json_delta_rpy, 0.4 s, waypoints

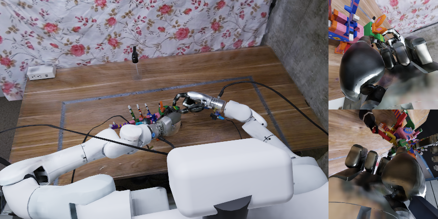R 540 -42 144, -19 92 -34, -98 -20 -1, 20, tips 3 -157 237, 3 -186 239, 9 -149 145, 31 -152 139, 49 -153 126. L 493 12 158, 88 5 -48, 11 -99 9, 5, tips -28 163 220, -28 178 218, -17 158 128, 3 162 122, 21 171 111. Camera -174 120 1060, 61 -9 -78, -15 -99 0

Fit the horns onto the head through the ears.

{"right": {"position": {"x": -0.2, "y": 0.1, "z": 0.0}, "rotation": {"roll": -0.1, "pitch": 0.0, "yaw": 0.1}, "grip": 0.00, "thumb": {"thumb_x": 0.0, "thumb_y": 0.1, "thumb_z": 0.0}, "index": {"index_x": 0.1, "index_y": 0.2, "index_z": -0.1}}, "left": {"position": {"x": 4.2, "y": 1.6, "z": -7.5}, "rotation": {"roll": 1.7, "pitch": -8.2, "yaw": 0.0}, "grip": 0.00, "ring": {"ring_x": 0.1, "ring_y": -0.1, "ring_z": 0.1}}}
